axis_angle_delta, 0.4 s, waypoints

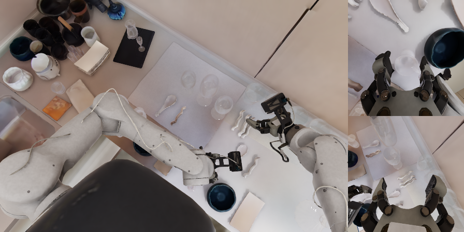R 559 -124 200, 31 69 -65, 91 -41 0, 109. L 319 -118 56, 26 -31 -91, -76 -65 0, 70. Camera 202 -4 955, 21 15 -97, 59 -81 0

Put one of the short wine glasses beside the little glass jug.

right position: 0.0 0.0 0.0; gripper: 11.0
left position: -0.4 0.5 1.9; gripper: 7.2
